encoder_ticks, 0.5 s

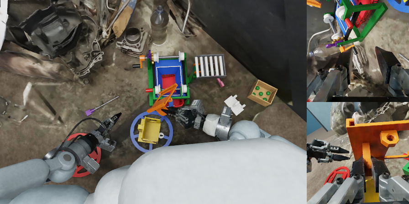R joints -84 40 -5 111 46 2 -22, 273 -9 286, 43 86 -29, 73 -52 -45, 10. L joints 46 -13 61 -111 49 17 -21, 273 175 211, 59 -59 -55, -33 44 -83, 32. Camera 104 48 1194, 22 -2 -98, -9 -100 0
1095,2500,1996,3312,2569,2073,1801,10,2574,1903,2737,788,2605,2237,1810,32

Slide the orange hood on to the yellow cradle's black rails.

1133,2452,1947,3370,2392,1967,1829,0,2523,1934,2734,759,2625,2166,2069,31
